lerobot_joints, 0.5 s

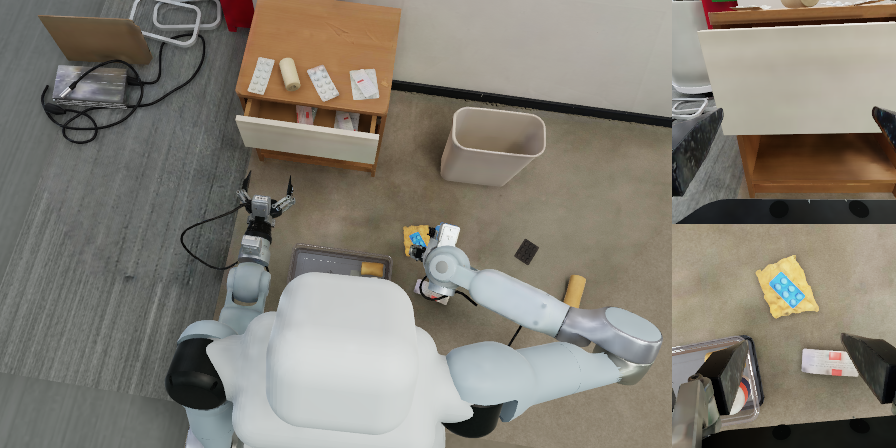R joints -20 26 -52 123 116 -9 65, 355 -224 237, 34 -2 -94, -15 -99 -4, 70. L joints 90 -87 -31 -115 -1 1 1, 487 214 385, 100 -3 -8, -3 -100 -3, 101. Camera -5 9 1549, 30 2 -95, 10 -100 1
{"right_j1.pos": -20.5, "right_j2.pos": 25.7, "right_j3.pos": -51.8, "right_j4.pos": 123.0, "right_j5.pos": 116.4, "right_j6.pos": -9.2, "right_j7.pos": 64.5, "right_grip.pos": 69, "left_j1.pos": 89.8, "left_j2.pos": -86.8, "left_j3.pos": -31.4, "left_j4.pos": -114.6, "left_j5.pos": -0.9, "left_j6.pos": 1.3, "left_j7.pos": 0.9, "left_grip.pos": 100}

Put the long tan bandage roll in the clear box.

{"right_j1.pos": -33.0, "right_j2.pos": 25.2, "right_j3.pos": -37.8, "right_j4.pos": 102.9, "right_j5.pos": 104.3, "right_j6.pos": -12.2, "right_j7.pos": 42.2, "right_grip.pos": 68, "left_j1.pos": 89.8, "left_j2.pos": -86.8, "left_j3.pos": -31.4, "left_j4.pos": -114.6, "left_j5.pos": -0.9, "left_j6.pos": 1.3, "left_j7.pos": 0.9, "left_grip.pos": 100}
